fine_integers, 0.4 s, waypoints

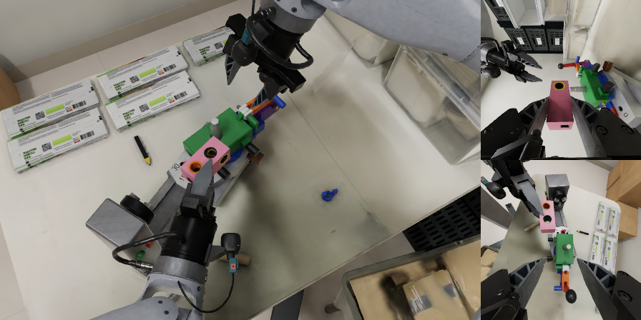R 460 -162 286, 7 39 -92, 95 24 18, 52. L 395 -62 221, 77 -63 -1, -2 0 -100, 34. Camera 117 23 809, 41 -21 -89, -47 -89 0
46030,-16166,28647,-17555,-23259,-5373,5239,39454,-6151,22108,-8224,17032,-16947,3387

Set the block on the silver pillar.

46013,-16144,28634,-17569,-23260,-5390,5418,42408,-9307,23189,-5950,17477,-16519,0
